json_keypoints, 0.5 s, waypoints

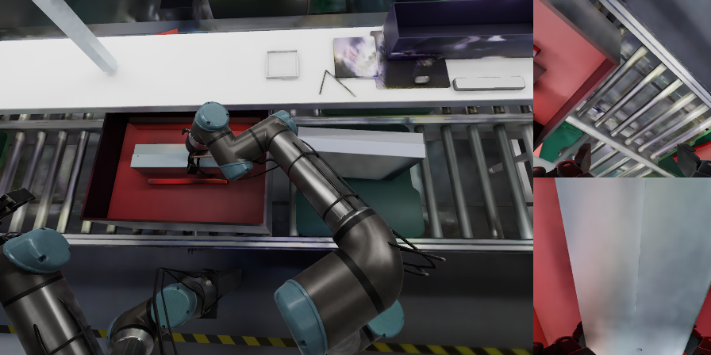R 465 294 232, -1 49 -87, -100 0 1, 88. L 249 629 461, 39 34 -86, -66 75 0, 88. Camera 156 -27 1037, 28 7 -96, 2 -100 -7
{"right": {"points": [466.8, 235.0, 336.7, 519.3, 294.5, 231.8, 411.7, 294.2, 233.0]}, "left": {"points": [202.4, 588.3, 564.2, 213.0, 669.2, 461.1, 284.5, 588.9, 461.5]}}

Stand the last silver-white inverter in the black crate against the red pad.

{"right": {"points": [466.1, 235.4, 382.1, 519.8, 294.5, 277.6, 412.2, 295.5, 278.3]}, "left": {"points": [200.9, 589.5, 563.8, 212.9, 670.3, 460.8, 283.3, 589.0, 461.3]}}
